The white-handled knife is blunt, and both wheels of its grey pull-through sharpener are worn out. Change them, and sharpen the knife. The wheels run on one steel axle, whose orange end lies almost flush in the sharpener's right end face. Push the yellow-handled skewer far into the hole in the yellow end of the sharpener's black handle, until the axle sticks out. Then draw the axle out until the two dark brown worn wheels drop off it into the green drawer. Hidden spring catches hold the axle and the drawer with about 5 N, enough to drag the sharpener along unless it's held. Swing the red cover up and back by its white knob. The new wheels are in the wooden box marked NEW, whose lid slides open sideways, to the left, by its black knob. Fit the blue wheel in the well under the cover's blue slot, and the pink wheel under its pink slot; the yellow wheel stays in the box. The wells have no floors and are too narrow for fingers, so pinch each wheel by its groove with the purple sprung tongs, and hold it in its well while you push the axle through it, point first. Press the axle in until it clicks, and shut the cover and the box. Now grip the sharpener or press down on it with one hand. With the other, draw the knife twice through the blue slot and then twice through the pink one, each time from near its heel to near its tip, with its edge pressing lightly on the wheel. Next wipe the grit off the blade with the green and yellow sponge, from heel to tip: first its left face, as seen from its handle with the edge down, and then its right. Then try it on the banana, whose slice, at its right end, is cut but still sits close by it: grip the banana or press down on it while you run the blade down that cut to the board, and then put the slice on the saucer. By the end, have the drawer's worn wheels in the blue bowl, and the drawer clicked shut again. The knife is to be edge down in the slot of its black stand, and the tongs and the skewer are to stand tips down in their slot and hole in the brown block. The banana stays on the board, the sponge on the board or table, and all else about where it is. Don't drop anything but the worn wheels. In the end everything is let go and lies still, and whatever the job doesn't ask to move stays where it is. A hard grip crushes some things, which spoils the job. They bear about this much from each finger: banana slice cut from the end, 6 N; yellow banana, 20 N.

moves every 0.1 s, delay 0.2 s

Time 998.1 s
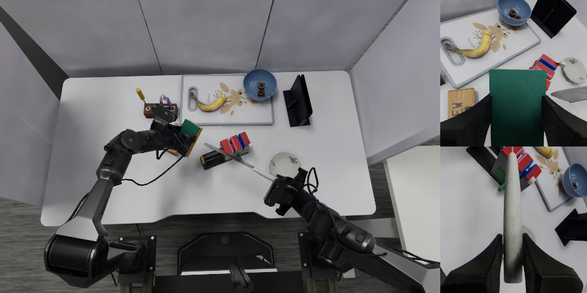C573 R541704290471577558543457579019 L474695330561571536573470438051

R501501501499503501490 L535477538
L544486516498501500500
L551495496
L559503476
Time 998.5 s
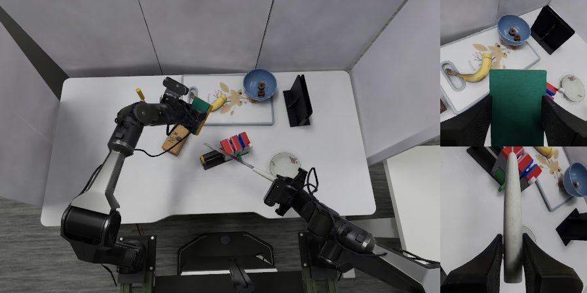C573 R541704290471577557544457579019 L484687344561571535572469438051

L563505469
L563506466500498499500
L563509464
L555511465
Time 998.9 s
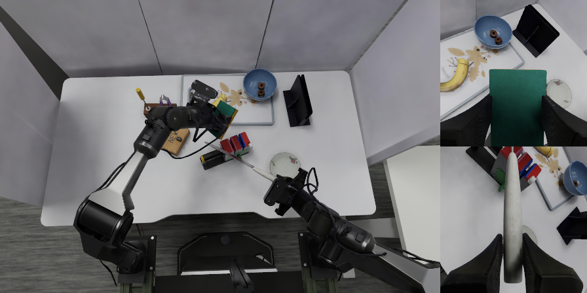C573 R541704290471577557546458579019 L505688335561572533571468437051

L548512466
L534510473
L523509479
L512507489
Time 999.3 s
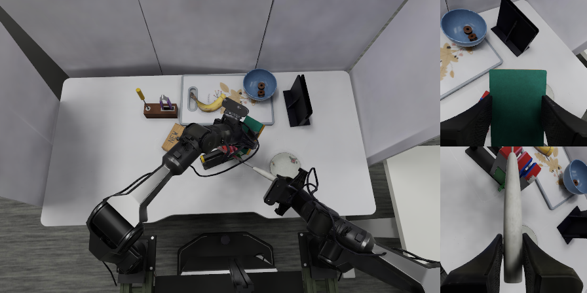C573 R541704291472577557546458578019 L524691323561572533571468438051

L504505496
L501503499
L500503499
L500503499
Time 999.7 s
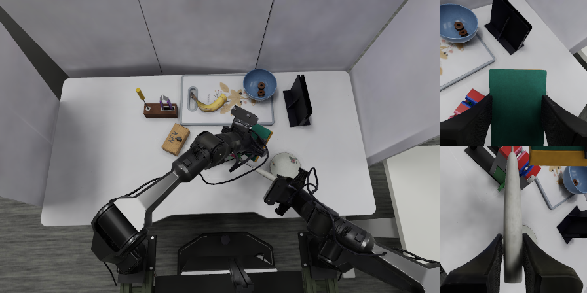C573 R541704291472577557546458578019 L526692322561572534572468438051

L500503499
L500502499
L500503499
L500502499
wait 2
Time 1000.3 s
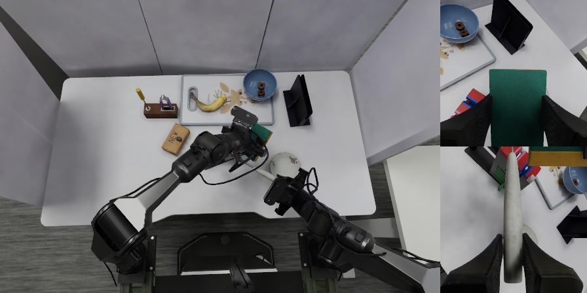C573 R541704291472577557546458578019 L525692322560572534572468439051

hold
hold
hold
hold
hold
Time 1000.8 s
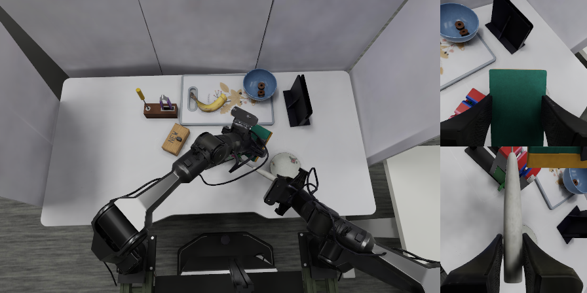C573 R541704291472577557546458578019 L526693322560572534572469439051

hold
L498501495
L495504490499499500500
L493506486
L493505485
L490503489
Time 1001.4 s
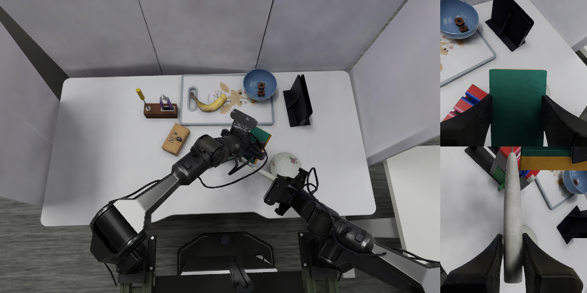C573 R541704291472577557546458578019 L524695319560573534573468440051

L488502493
L481501500
L474501506
L469501510498502502500
